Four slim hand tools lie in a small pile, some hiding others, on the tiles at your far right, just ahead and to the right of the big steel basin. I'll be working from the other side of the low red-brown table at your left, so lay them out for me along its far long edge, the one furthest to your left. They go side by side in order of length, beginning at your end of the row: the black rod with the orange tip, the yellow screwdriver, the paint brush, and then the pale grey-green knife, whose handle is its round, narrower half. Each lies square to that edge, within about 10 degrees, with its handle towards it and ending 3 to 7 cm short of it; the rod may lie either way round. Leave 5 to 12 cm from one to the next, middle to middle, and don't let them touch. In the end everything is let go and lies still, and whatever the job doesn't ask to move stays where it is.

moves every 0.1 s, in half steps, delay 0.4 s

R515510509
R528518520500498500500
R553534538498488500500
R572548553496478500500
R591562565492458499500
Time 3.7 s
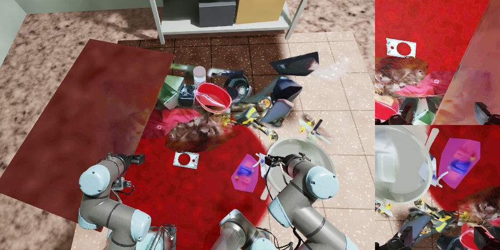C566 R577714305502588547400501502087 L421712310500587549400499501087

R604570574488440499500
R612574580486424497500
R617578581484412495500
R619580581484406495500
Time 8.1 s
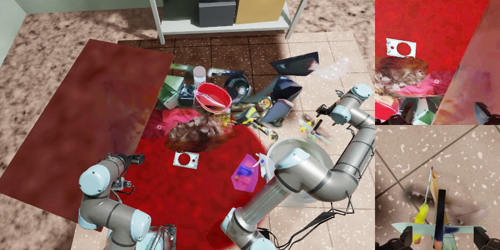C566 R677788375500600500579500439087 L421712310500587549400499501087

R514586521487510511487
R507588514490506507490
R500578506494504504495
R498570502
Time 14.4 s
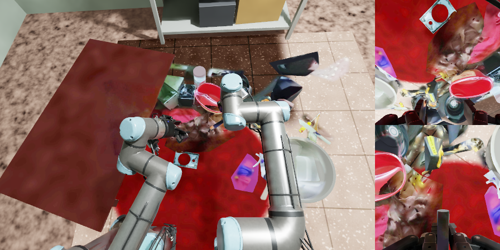C566 R526731357504600502555500416019 L481710339546582533441500580062

R453492492 L538564523
R476496496 L530552520
R488498499 L523542514
R494500500 L517528511
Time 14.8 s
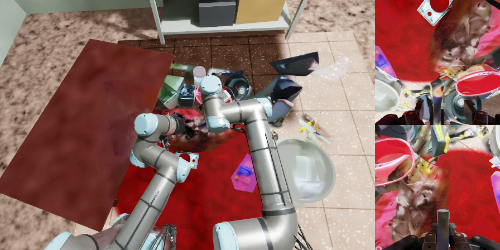C566 R509728355504600503554500416019 L490719344548582531445500584062

R498500500 L510518505
L506512504
L504508502
L502504502
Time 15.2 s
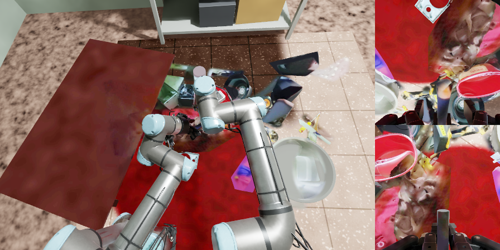C566 R505728354504600503554500416019 L494726347548582531446500584062

hold
hold
hold
L500502500498500500460
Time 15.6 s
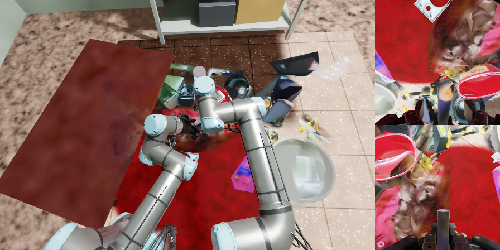C566 R505728354504600503554500416019 L495727347548582531446499584062

L500502500500500500460
L500502500500500500460
hold
L500500500500500500460
L500500500500500500460
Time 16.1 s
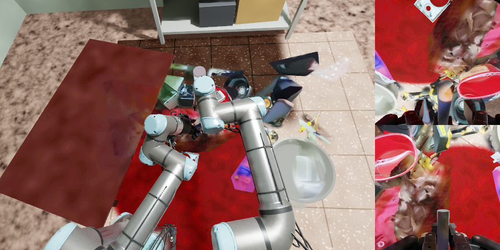C566 R505728354504600503554500416019 L495728347548582531446500584062

L500502500500500500475
L502502500500500500478
L500502500500500500479
L500500500500500500480
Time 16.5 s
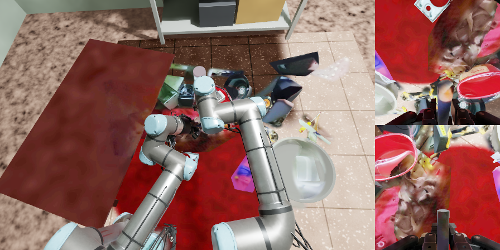C566 R505728354504600503554500416019 L495728347548582531446500584023

R500498500500500500540 L500500498
R500498500500500500540
R513494509500500500540 L483500489
R525488516500500500540 L468498478
R548482530500500500540 L437494461
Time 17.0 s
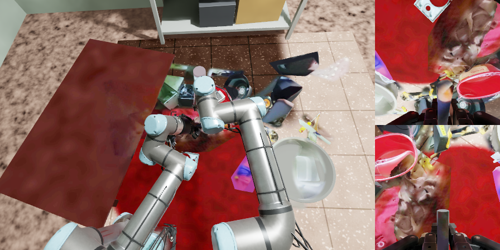C566 R505728354504600503554500416019 L495728347548582531446499584020

R567478541500500500540 L412492449
R596478549498500500536 L377490435498498498490
R618476553498500500529 L350488425498496498490
R644486551498508500527 L324488421500484500490
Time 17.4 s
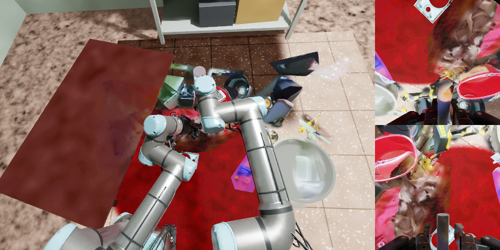C566 R506727355504600503554500416045 L493728346548582531446499584020

R666496546498514500517 L305490421500474500490
R679512533500526500500 L292492428500456500490
R688528518500534500500 L285494436500442500490
R691540506500542500500 L277496447500430500490
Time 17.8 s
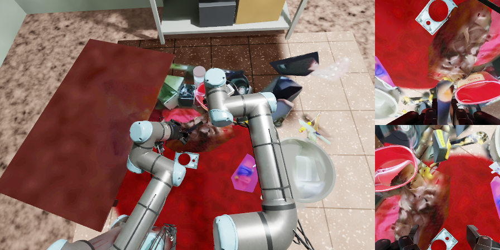C566 R516724360504600503554500416077 L480726340548582532445500584020

R692546495500548502500 L274498455500422500490
R692550489500552502500 L270500461500416500490
R692554487500554502500 L269500465500414500490
R691556485500556502500 L269500467500412500490
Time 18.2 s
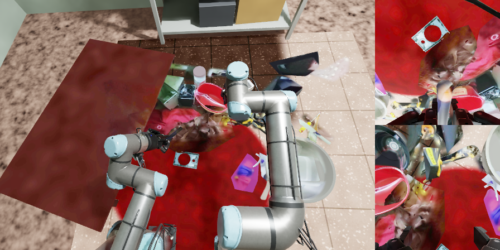C566 R537725365504600502546500411088 L456725331542582539433500574020

R691556485500556502500 L269500467500412500490
R689558486500556502500 L269500467500412500490
R689560486500556502500 L267500466500412500490
R688566488500556502500 L267498466500412500490
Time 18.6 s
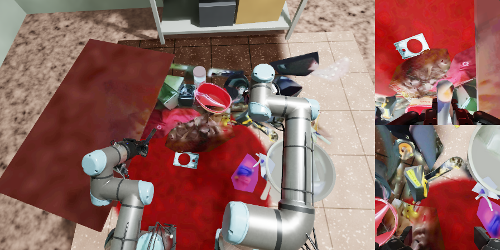C566 R560731364504600501527500404088 L428725327527582550412500547020

R688572490498556502500 L267500466500412500490
R686576492498556502500 L267498468500412500490
R686578492498556502500 L267496468500412500490
R684582494500556502500 L267496468500412500490
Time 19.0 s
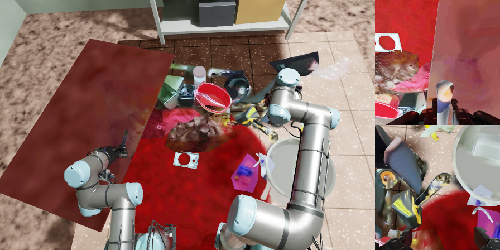C566 R583738362503600501504501400088 L401725323507582557401500512020

R684584494500556502500 L267496466500412500490
R682588496500556502500 L267498466500412500490
R680592496500556502500 L267498466500410500490
R678594498500556502500 L267498466500410502490
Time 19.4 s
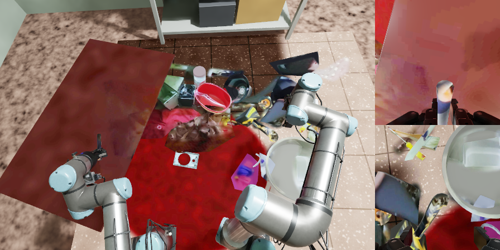C566 R605746361503600500481500402088 L373725320486582555403500476020

R679596500502556502500 L269498465500410502490
R675598501502554502500 L269498465502412502490
R673600503502554502500 L269498465502414502490
R665598504502546502500 L273498465502422502490
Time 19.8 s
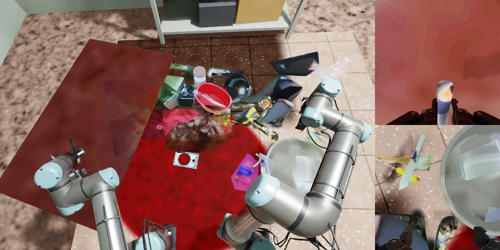C566 R627756361502600499459500409088 L345725316467583546418500443020

R655596504500540502500 L279500465500432500490
R639590505500528502500 L295500467500448500490
R627584504500520500500 L311500470500462500490
R607572504500512500500 L338500474500476500490
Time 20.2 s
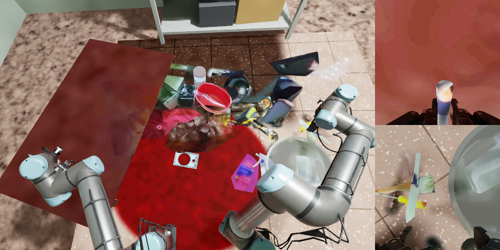C566 R648768361501600500439500421088 L317725312452582531444500417020

R593564505500508500500 L360500479500486500490
R574552502 L388500482500492500490
R560542503 L411500487
R540530503 L441500490
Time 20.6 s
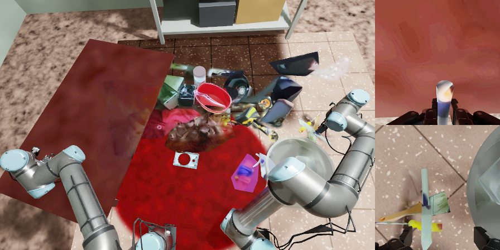C566 R665778362500600500429500430088 L292725309446582519466500406020

R526518502 L463500495
R514512501 L480500498
R508506501 L490500499
R504504500 L496498498
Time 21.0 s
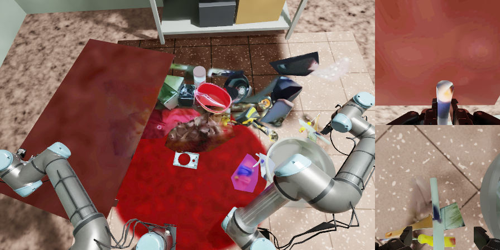C566 R674785362500600500427500431088 L278725307445582517470500405020

R504504500 L498498500
R502502500
hold
hold
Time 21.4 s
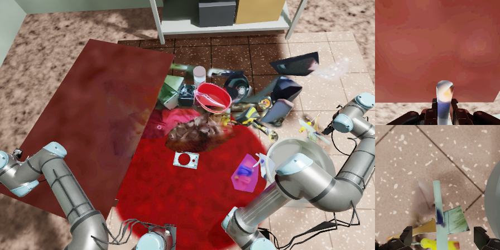C566 R677786362500600500427500432088 L274725306445582517470500404020

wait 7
R510510493502498502460 L502510500
R519518485504498504460 L504520500
R532532473509494509460 L504534500
R543546463515490515490 L504544502
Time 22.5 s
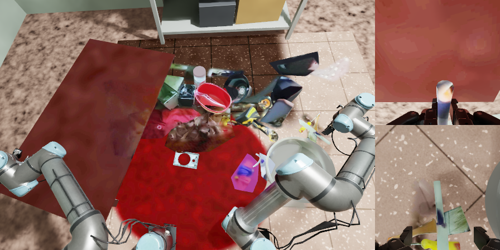C566 R677787362500600500427500432088 L274725306445582517470500404020

R553562454520486521461 L504554502
R558576449524484524475 L504562502
R551592456522486522489 L502566502
R539602465517488519492 L502568502
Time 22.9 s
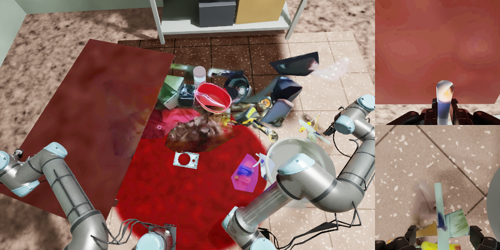C566 R679788361499600501428500431072 L275727306445582517470500405020

R523602480511492511500 L500564502
R509600491507496508500 L500558500
R500588498 L500550500
R494578502 L498544500
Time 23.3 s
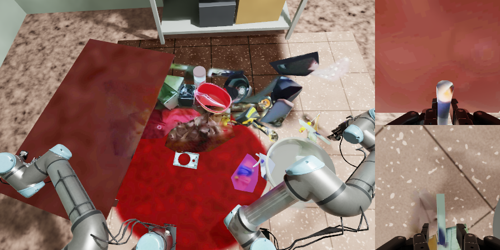C566 R686797355489599510432500427041 L275733306445582517470500405020

R492562505 L498536500
R492550505 L498528500
R494534504 L498520500
R494522502 L498514500
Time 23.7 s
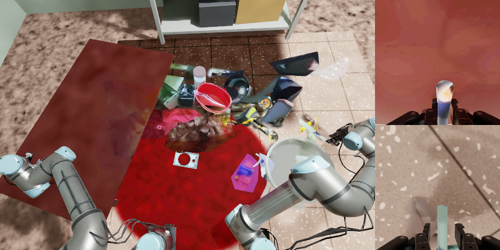C566 R688808354485598513434500425039 L276740307445582517470500405020

R494512502 L498510500
R496506502 L498508500
R496504502 L498506500
R496502500
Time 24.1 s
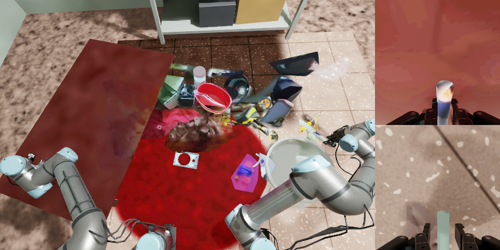C566 R687815354485598513434500425039 L276743307445582517470500405020

R496502500
hold
hold
hold
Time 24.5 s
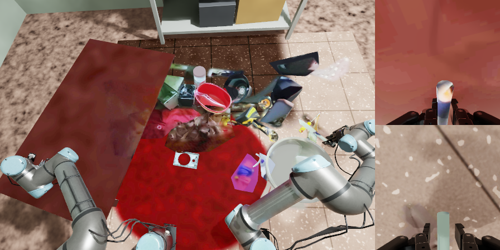C566 R687816354485598513434500425039 L275744307445582517470500404020

hold
hold
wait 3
R502496502
R502496502
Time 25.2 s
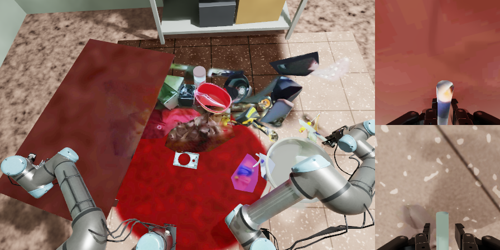C566 R687816354485598513434500425039 L275745307445582517470500404020

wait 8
R500500498500500500461 L500498500500502502540
R500500498500500500461 L500498500500502500540
R500500498500500500461 L502498500500502500540
L502500500500500500540
R500498498500500500470 L502500500500500500540
R500498498500500500483 L502500498500500500524
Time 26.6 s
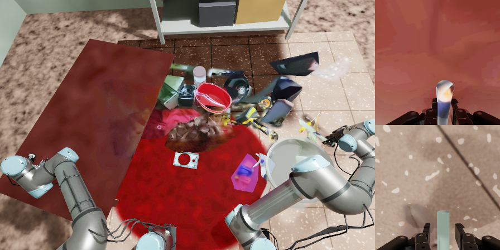C566 R687816354485598513434500425039 L275744307445582517470500405020

R502482496500500500483 L506484498500500500510
R506466494500500500483 L510468497
R509432489 L520436494
R515404487 L528406494
